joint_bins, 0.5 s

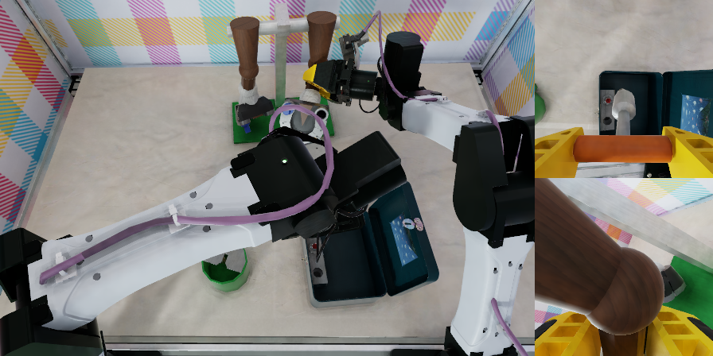R joints 9 128 91 19 -62 47, 531 -79 175, 31 94 -14, 40 -26 -88, 29. L joints -65 110 113 -73 -14 -72, 215 -73 208, 35 -19 -92, 11 -96 24, 64. Camera 1 -3 701, 49 2 -87, 0 -100 -2

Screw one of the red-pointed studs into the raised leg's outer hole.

128 128 128 128 128 128 0 132 119 118 156 103 76 142
